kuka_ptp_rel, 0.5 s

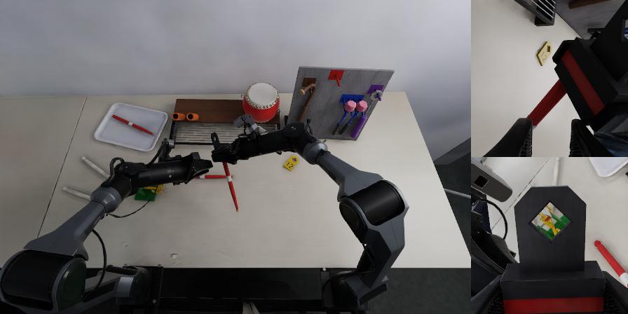R joints 26 114 -80 79 58 -63, 339 63 205, -3 91 -41, 69 -28 -67, 56. L joints -7 84 -41 -83 48 33, 300 104 199, 38 -78 -50, 10 -50 86, 22. Camera 0 0 850, 45 3 -89, 2 -100 -2

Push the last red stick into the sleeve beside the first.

R: PTP_REL {A1 0.05, A2 -0.08, A3 -0.16, A4 -0.38, A5 0.04, A6 0.60}
R: GRIP(14.1)
L: PTP_REL {A1 -2.49, A2 3.87, A3 -5.57, A4 21.80, A5 -9.13, A6 -42.39}
L: GRIP(29.1)
